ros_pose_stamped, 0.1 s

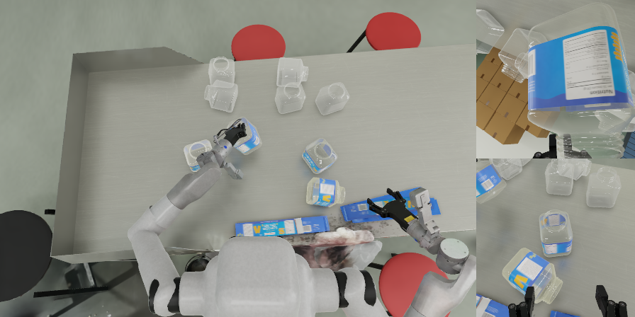R 254 -425 293, 75 34 -57, 41 -91 -2, 70. L 569 20 204, 75 -45 -48, 17 84 -51, 8. Camera 80 37 1279, 32 0 -95, -4 -100 -1
right_pose: {position: {x: 0.2542, y: -0.4250, z: 0.2933}, orientation: {x: -0.867, y: -0.179, z: -0.453, w: 0.105}}
right_gripper: {position: 0.0700}
left_pose: {position: {x: 0.5690, y: 0.0199, z: 0.2043}, orientation: {x: -0.039, y: 0.860, z: -0.280, w: 0.425}}
left_gripper: {position: 0.0080}

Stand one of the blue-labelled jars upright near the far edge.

left_pose: {position: {x: 0.6031, y: -0.0220, z: 0.1988}, orientation: {x: 0.062, y: 0.874, z: -0.205, w: 0.437}}
left_gripper: {position: 0.0000}
